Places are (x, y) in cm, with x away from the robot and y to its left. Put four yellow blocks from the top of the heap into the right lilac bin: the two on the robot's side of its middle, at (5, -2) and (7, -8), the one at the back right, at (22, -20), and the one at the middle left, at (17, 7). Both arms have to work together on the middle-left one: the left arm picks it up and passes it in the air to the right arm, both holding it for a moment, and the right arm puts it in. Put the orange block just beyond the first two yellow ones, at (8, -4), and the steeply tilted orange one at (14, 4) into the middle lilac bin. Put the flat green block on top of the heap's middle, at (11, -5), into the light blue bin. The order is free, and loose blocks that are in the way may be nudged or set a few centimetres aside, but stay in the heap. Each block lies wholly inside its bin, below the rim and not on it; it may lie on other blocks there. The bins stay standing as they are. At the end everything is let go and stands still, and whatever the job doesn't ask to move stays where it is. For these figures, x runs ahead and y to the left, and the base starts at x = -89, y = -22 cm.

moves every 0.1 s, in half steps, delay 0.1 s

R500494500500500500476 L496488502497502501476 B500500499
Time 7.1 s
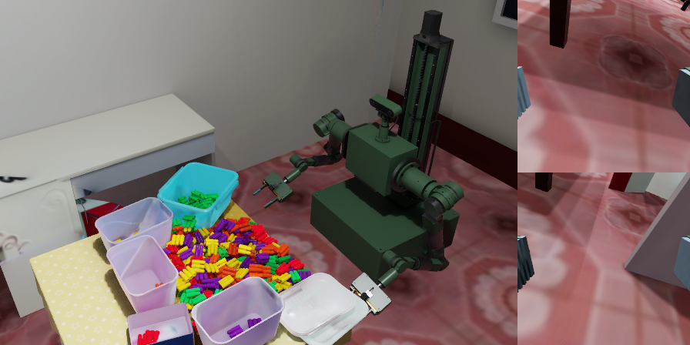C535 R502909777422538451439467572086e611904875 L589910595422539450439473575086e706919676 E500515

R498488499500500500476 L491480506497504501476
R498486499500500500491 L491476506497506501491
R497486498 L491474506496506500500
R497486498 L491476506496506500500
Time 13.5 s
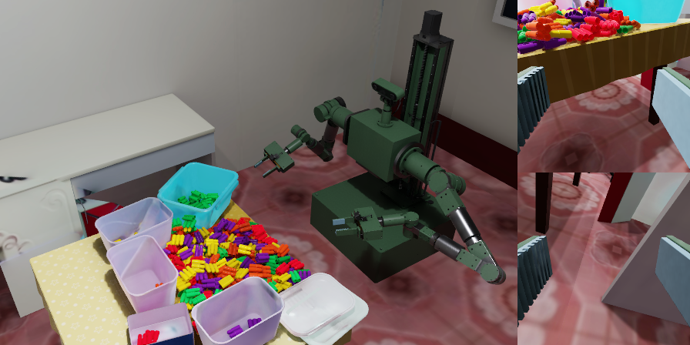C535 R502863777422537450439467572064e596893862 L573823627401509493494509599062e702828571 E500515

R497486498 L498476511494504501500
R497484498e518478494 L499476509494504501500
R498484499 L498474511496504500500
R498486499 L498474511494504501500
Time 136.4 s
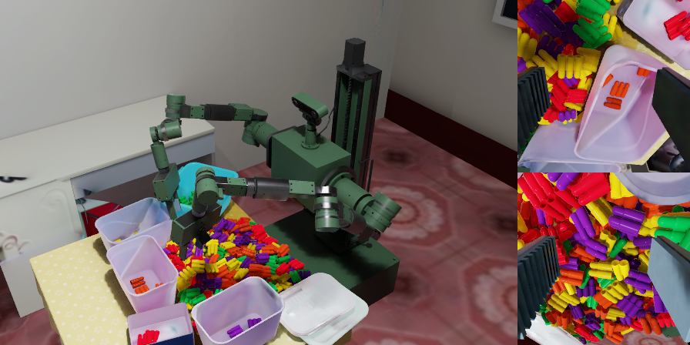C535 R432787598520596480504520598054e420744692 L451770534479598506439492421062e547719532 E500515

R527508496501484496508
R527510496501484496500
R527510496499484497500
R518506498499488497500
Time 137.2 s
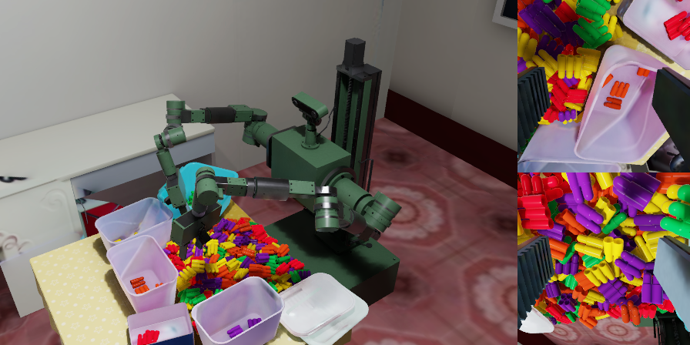C535 R442791597528595485483521596062e421748687 L451770534479598506439492421062e547719532 E500515

R522508496499486497500
R522510496499486497500
R524510497501486496500
R524512497501486496500
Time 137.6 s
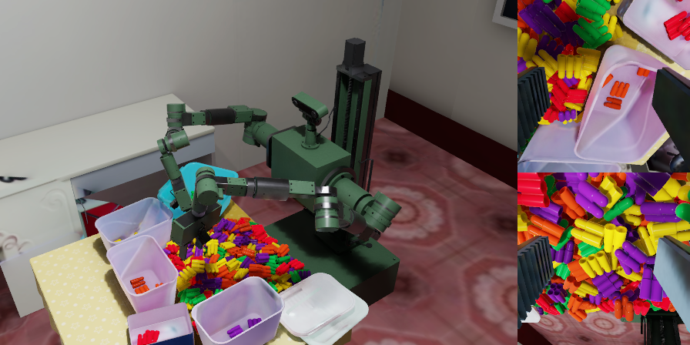C535 R448793596532594488473521594062e422750684 L451770534479598506439492421062e547719532 E500515

R527512496499488497500
R524510497499488497500
R522510496499488497500
R524512497499488497500
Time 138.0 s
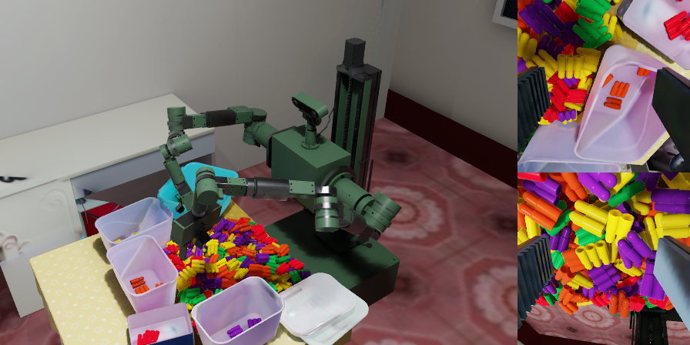C535 R453796595535593491464522591062e424752681 L451770534479598506439492421062e547719532 E500515

R524512497499486497500
R524510497501488498500
R521510497501490498500
R513506499499492497500
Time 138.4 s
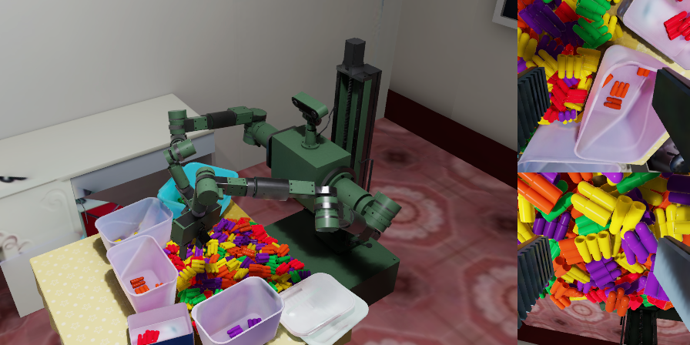C535 R457798595537593494456523587062e425754679 L451770534479598506439492421062e547719532 E500515

R513506499499494497500
R514508497500494500500
R514506497500492500500
R514506497499492497500
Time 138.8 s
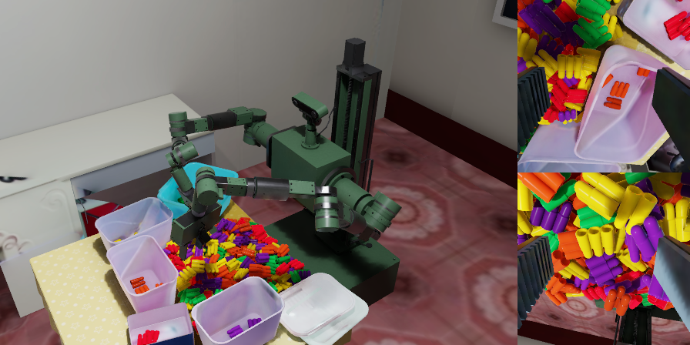C535 R460800595538592496452523585062e426755677 L451770534479598506439492421062e547719532 E500515

R513506499
R510504500500496500500
R508504498500494500500
R510504500501494498500
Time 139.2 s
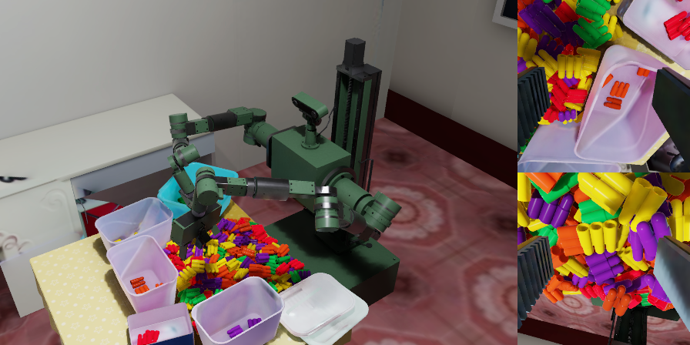C535 R463801594539592498449524583062e427756676 L451770534479598506439492421062e547719532 E500515

R508506498501496498500
R506504499
R506502499498496499500
R507502500498494499500
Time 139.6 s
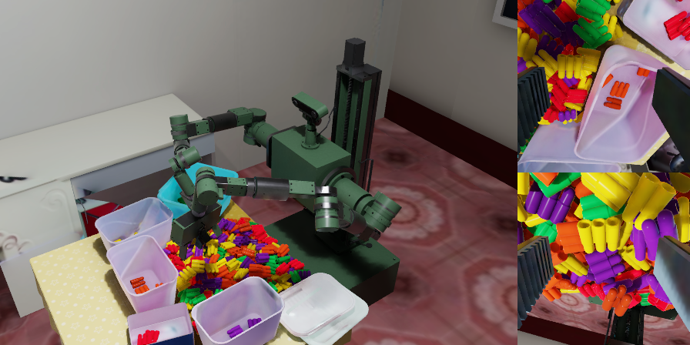C535 R464802594540592499447524581062e428757675 L451770534479598506439492421062e547719532 E500515

R508504498500494500500
R508504498501494498500
R510504500499494497500
R508504498
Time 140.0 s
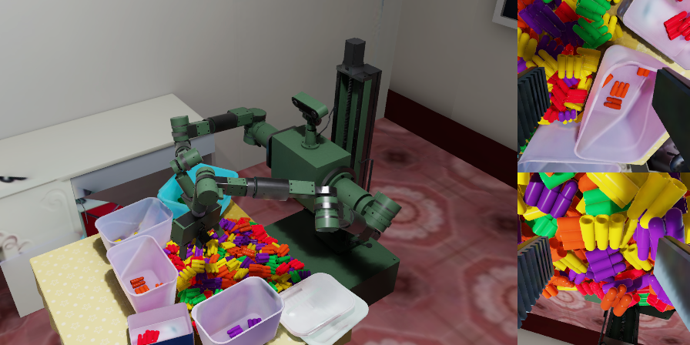C535 R465803594541591501444525579062e429758673 L451770534479598506439492421062e547719532 E500515

R508504498500496500500
R506502499
hold
hold
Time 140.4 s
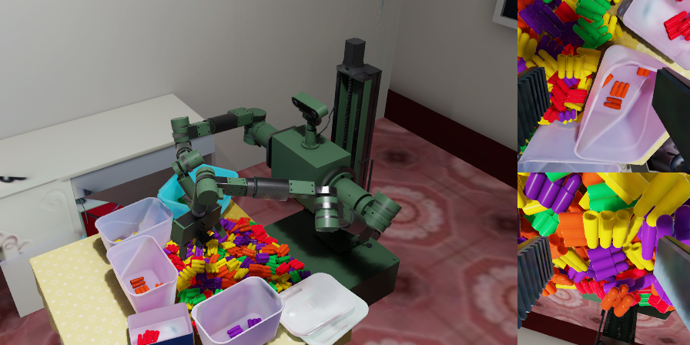C535 R467803594541591501442525578062e429758673 L451770534479598506439492421062e547719532 E500515

hold
hold
R504512501500500500489
R509522501500500500489
R509518501
